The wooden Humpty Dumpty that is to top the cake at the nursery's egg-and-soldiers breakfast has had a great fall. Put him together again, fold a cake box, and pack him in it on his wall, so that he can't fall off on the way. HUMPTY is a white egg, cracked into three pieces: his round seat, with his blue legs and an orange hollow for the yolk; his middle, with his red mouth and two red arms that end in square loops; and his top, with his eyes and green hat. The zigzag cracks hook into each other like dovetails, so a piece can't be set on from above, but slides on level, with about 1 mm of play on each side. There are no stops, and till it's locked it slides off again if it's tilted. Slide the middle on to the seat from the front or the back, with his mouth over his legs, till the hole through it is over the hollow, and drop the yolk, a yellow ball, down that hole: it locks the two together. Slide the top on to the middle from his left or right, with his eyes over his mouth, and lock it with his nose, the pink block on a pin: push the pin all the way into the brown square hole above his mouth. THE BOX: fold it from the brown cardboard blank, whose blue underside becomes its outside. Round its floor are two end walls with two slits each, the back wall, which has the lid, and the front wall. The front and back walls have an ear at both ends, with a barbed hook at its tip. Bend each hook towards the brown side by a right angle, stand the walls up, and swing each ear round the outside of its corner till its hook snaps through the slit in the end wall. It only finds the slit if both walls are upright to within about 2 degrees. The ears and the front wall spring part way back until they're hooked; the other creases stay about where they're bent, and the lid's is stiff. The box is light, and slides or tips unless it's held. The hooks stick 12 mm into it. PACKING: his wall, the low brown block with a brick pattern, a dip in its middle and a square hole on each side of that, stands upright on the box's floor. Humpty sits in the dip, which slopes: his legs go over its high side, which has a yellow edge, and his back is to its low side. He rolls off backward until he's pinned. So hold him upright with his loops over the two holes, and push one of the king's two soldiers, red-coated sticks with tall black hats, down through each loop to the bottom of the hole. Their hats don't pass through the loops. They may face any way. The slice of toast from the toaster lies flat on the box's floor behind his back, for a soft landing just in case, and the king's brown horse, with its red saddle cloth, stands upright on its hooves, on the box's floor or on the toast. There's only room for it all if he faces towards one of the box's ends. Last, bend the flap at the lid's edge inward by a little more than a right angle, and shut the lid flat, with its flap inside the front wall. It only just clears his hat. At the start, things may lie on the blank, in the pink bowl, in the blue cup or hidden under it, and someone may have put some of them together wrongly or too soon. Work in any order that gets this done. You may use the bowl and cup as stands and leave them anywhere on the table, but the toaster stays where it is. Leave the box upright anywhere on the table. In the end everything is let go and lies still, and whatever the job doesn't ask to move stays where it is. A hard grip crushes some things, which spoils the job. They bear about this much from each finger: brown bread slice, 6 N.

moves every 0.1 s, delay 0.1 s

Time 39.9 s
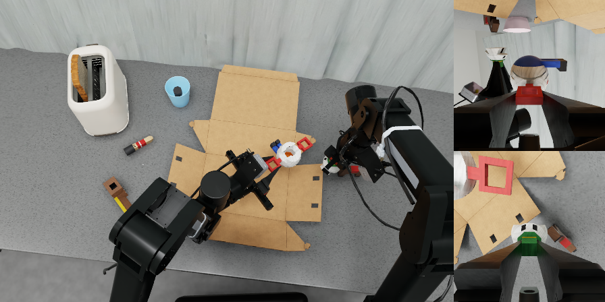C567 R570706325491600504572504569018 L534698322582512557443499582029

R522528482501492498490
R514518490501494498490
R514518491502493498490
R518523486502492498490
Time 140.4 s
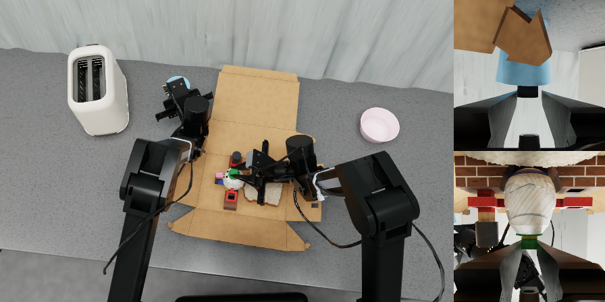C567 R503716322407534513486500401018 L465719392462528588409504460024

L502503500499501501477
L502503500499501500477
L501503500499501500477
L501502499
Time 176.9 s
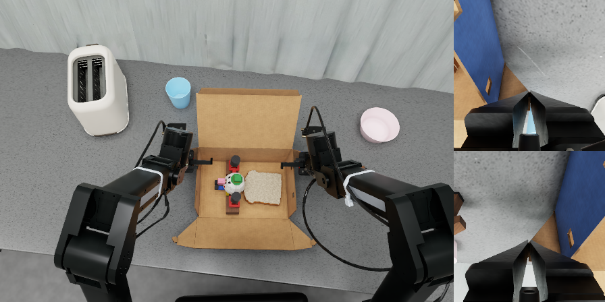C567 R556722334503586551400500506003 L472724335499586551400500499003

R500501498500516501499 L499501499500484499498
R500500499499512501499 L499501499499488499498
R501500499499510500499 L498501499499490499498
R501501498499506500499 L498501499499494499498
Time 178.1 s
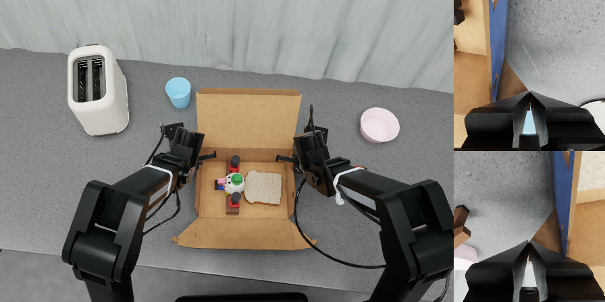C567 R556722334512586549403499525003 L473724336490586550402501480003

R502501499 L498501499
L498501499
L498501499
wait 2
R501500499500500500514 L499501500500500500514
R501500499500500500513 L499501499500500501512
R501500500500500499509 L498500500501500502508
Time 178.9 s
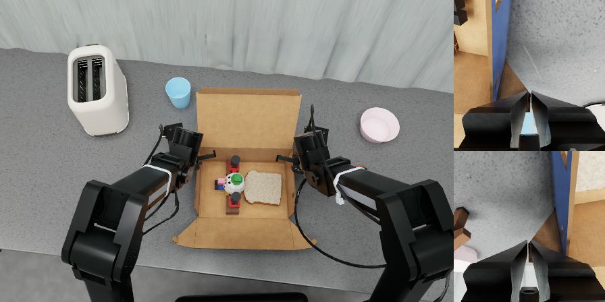C567 R556723333512587548403499526013 L473725334492588547402503479013

R500498503 L499496504502501503500
R500498503 L499496505503501502500
R500497503 L500496504
R500497503 L500497503
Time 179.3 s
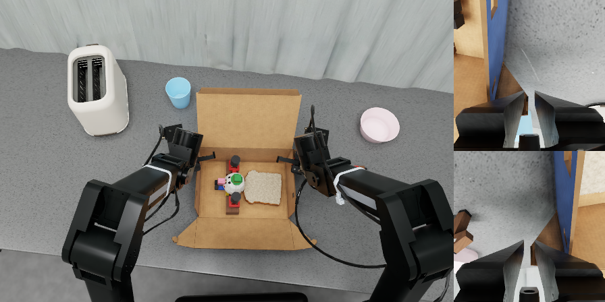C567 R556723333512587547404499526014 L472725335491587549402502479013

R499498502
R498489497 L501490495
R497481491 L502481489
R497477486 L502477486
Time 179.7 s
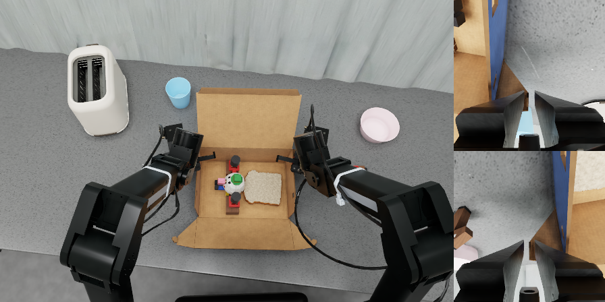C567 R555718333512586550403499525014 L473721334491586550402502480013

R498480482 L501478485
R495489492501489500540 L505487495501510500540
R492496504503478500540 L510495506503522500540
R488499513505470500537 L514498513505529499536
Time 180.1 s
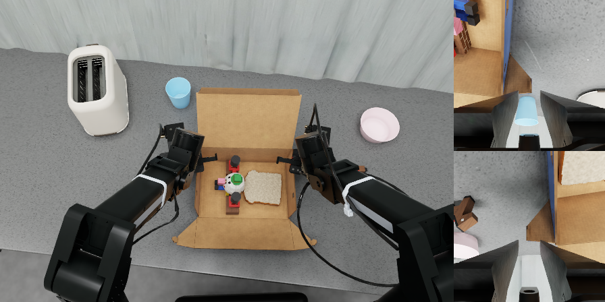C567 R553713331506585552401499514046 L475715332497585552400502491047

R485497516507468500518 L516496515507532499517
R485497516507467500507 L517497515507533499507
R485498514506467500500 L517498514506533499500
R486497513506471500500 L515497513506529499500
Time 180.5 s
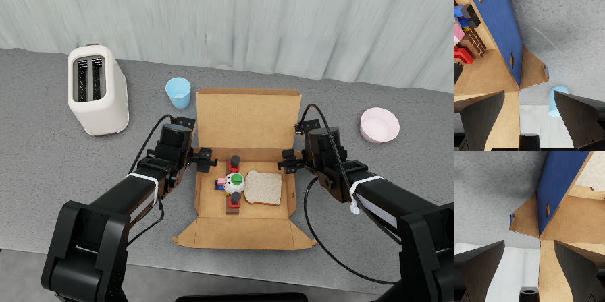C567 R549712336488581557402499481064 L479714336516581556403502525063

R486496512506474501500 L514496512506525498500
R489496509504480501500 L512497508504519499500
R492497506503485501500 L509498506503515499500
R494499502502491501500 L506499502501509499500
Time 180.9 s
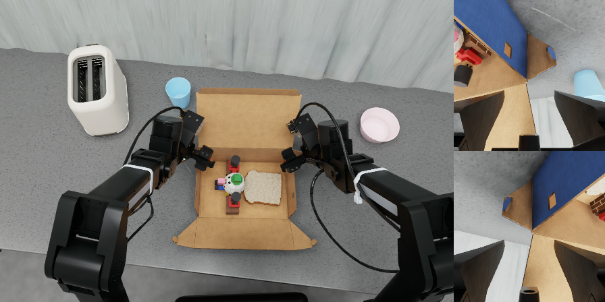C567 R545711340471578556412501452064 L484713341533577554415500552064

R496501499500495501500 L503501500500504499500
R497500499 L502501499
R497499499 L502500499
R498499499 L502500499
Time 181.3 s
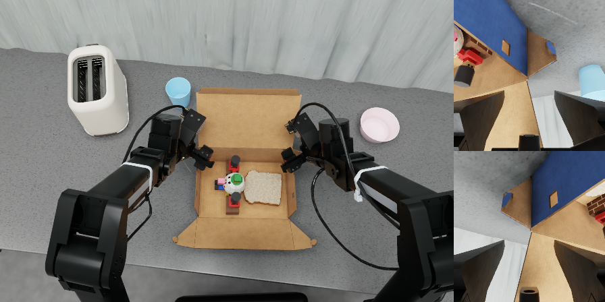C567 R545711340469577555414501450064 L484713341534577554416499555064

R498500499 L502501499
hold
hold
hold
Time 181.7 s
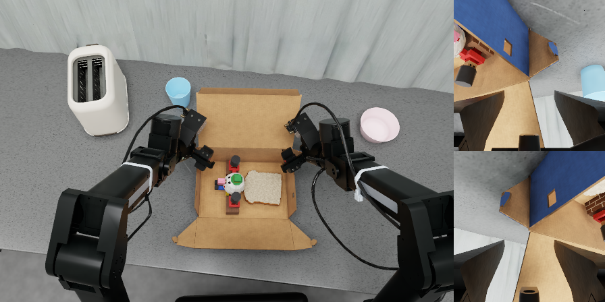C567 R544711340468577555414500449064 L484713341535577553417500555064

hold
hold
R500512500 L501511500
R500521500501501500500 L501520501501500499500
R500519500 L501519500
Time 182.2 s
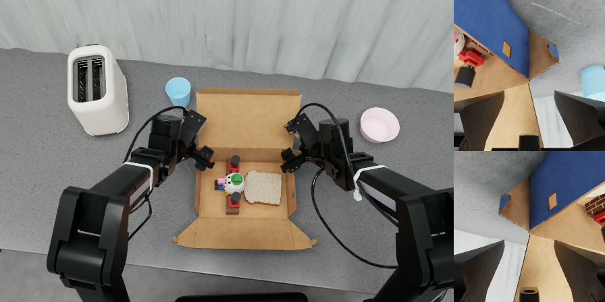C567 R544715340467577554414500449064 L484717340536577553417501555064

R501514500501506501500 L501514500501496499500
R501512500502509501500 L500511500501492499500
R501510498501508500500 L500509500500493500500
R500505498500512500500 L500504499500489500500
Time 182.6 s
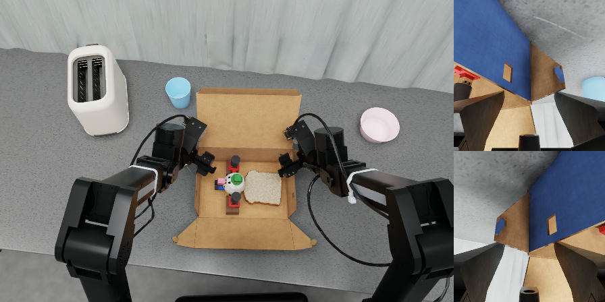C567 R544719340470577557412500453064 L485722340534577554415501552064

R500501497500517500500 L499500497501483500500
R500501494500520501500 L499500495500480499500
R500502493500520501500 L499500494499479499500
R501502494499521501491 L499501495499479499490
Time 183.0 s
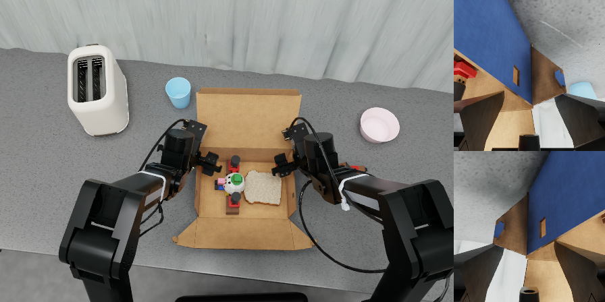C567 R544719339483576563404501474064 L485722340521576561405500532064

R502502493499521501491 L498501494499479500490
R502502492499521501485 L497501494499479499485
R502503492498520501489 L498501493499480499490
R502503491498513501479 L499502492498487499480
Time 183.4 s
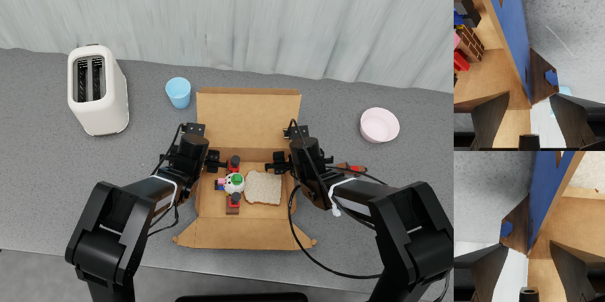C567 R545719338500576566400501498047 L484722339504575565400499507046

R501503490498506501484 L499502491498494499484
R499504491499502501478 L500502491498498499478
R498504491499501501485 L502502492499500499485
R498503493499500501475 L502501494499500500475
